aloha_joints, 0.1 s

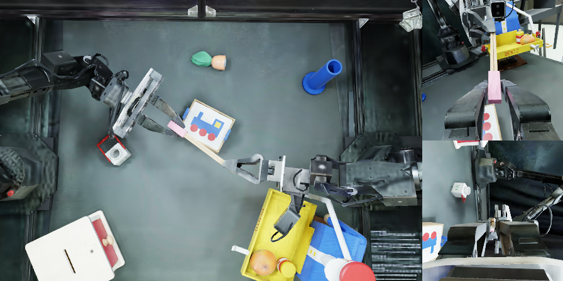R joints 4 -19 52 30 -21 -116, 12 -55 226, 10 96 -26, 1 26 96, 5. L joints 42 11 36 80 -79 -34, 88 49 191, -55 -83 -4, -82 55 -13, 14. Camera -7 3 835, 11 -4 -99, -1 -100 4
[0.732, 0.193, 0.633, 1.404, -1.378, -0.586, 0.22, 0.068, -0.333, 0.915, 0.519, -0.369, -2.021, 0.08]

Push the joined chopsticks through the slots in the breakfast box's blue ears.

[0.732, 0.193, 0.633, 1.403, -1.378, -0.586, 0.04, 0.068, -0.333, 0.917, 0.508, -0.375, -2.010, 0.34]
